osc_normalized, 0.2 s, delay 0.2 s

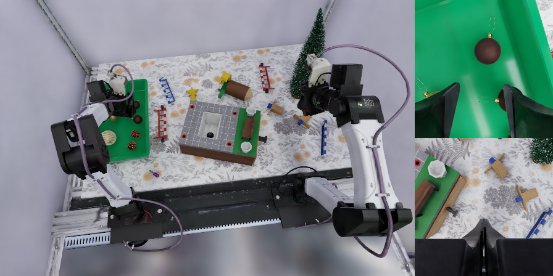R 244 -295 253, 72 17 -67, 22 -98 0, 0. L 439 345 58, 67 -22 -70, -30 -95 1, 59. Camera -167 44 881, 46 -3 -89, -11 -99 -2

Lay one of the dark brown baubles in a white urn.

[0.000, 0.000, 0.000, 0.000, 0.000, 0.000, 1.00, 0.001, 0.000, 0.003, -0.003, -0.003, -0.001, -0.38]
